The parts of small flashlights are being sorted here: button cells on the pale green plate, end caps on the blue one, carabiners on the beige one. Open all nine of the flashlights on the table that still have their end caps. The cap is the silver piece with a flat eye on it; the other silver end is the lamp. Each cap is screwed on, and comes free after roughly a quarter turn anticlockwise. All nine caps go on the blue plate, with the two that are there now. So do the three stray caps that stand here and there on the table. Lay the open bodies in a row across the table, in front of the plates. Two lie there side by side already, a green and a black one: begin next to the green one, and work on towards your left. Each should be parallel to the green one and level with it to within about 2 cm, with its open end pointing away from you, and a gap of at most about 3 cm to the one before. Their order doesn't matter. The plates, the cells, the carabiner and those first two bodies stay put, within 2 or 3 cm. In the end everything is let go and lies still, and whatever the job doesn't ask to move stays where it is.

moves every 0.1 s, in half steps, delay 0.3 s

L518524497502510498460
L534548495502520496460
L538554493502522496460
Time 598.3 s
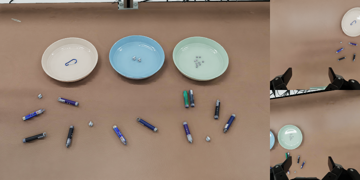C557 R610622408501600509599501487088e627550284 L370620388496599488600503493088e371551279

L548564488504524496468
L553566486504528496484
L557570482506530494493
L543548479504524496500
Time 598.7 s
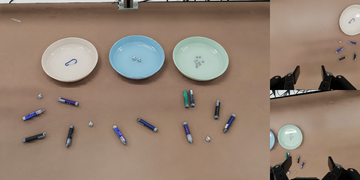C557 R610622408501600509599501487088e627550284 L374627389496599489599502485047e372551279

L543548477506522496500
L545550476506524496500
L551558476506528494500
L541542475506520496500
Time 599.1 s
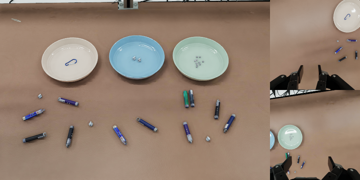C557 R610622408501600509599501487088e627550284 L381638388497599490596500473039e373551278

L543546475506520496500
L545550478506522496500
L551558478506524496500
L539544477504518496500
